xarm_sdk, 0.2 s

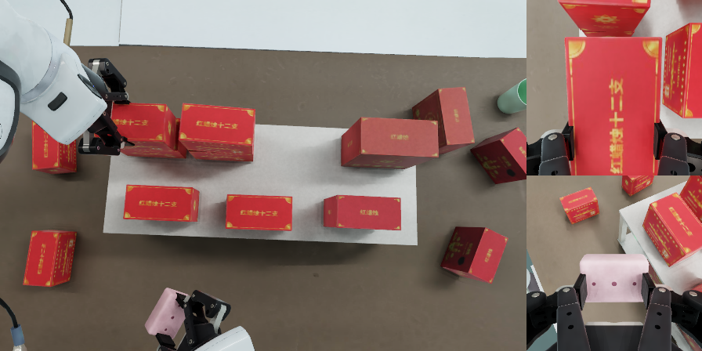R 333 131 351, 30 55 -78, 88 -48 0, 54. L 629 222 327, -3 -18 -98, -100 2 3, 58. Camera 473 13 876, 14 -3 -99, 1 -100 3
right.set_servo_cartesian([333.0, 131.3, 350.7, -179.9, -38.4, 61.3])
right.set_gripper_position(524)
left.set_servo_cartesian([628.8, 222.1, 327.2, 178.2, -10.5, -90.9])
left.set_gripper_position(559)

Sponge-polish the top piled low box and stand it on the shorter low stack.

right.set_servo_cartesian([333.0, 131.7, 351.2, -179.8, -38.3, 61.2])
right.set_gripper_position(140)
left.set_servo_cartesian([634.8, 226.1, 323.6, 178.6, -10.0, -91.3])
left.set_gripper_position(169)
